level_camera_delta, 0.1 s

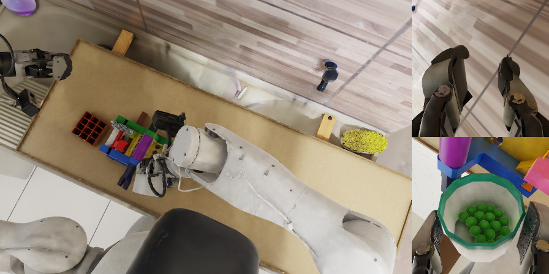R -126 901 104, -50 86 -5, 86 49 -10, 77. L -341 852 368, 88 41 22, -43 54 72, 27. Camera 1060, 0 98 21, 100 0 0

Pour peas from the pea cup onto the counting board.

R497502488497501501459 L500500500500500500501
